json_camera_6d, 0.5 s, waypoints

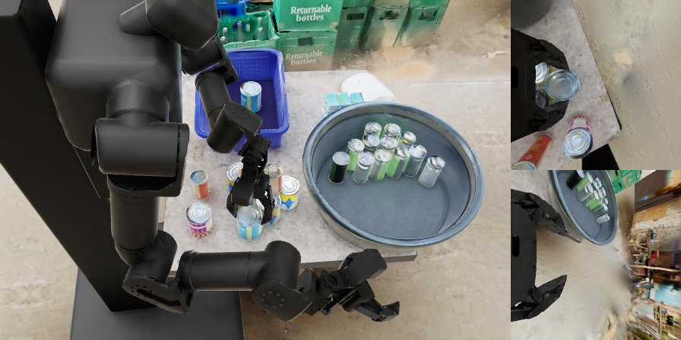R 310 260 1064, 76 7 65, 38 76 -53, 95. L -18 147 1324, -9 78 62, -95 -25 18, 72. Camera 1222, 0 -58 -81
{"right": {"position": [0.310, 0.260, 1.064], "rotation": [0.529, -0.648, -0.548, 0.380, 0.758, -0.530], "gripper": 0.095}, "left": {"position": [-0.018, 0.147, 1.324], "rotation": [-0.295, 0.578, -0.761, -0.952, -0.250, 0.179], "gripper": 0.072}}

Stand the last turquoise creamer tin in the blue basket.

{"right": {"position": [0.310, 0.260, 1.064], "rotation": [0.529, -0.648, -0.548, 0.380, 0.758, -0.530], "gripper": 0.095}, "left": {"position": [-0.027, 0.040, 1.198], "rotation": [-0.299, 0.578, -0.759, -0.951, -0.249, 0.185], "gripper": 0.060}}
